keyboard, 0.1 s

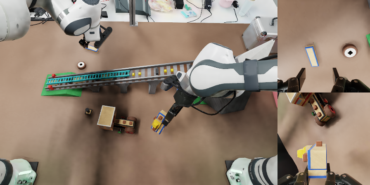R 139 671 204, -37 81 -45, 54 58 61, 32. L -256 701 660, -26 93 27, -51 10 -85, 57. Camera 847, 2 89 45, 100 -3 0

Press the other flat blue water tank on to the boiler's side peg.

R> x31 L> a6 f8 w11 k1 q2
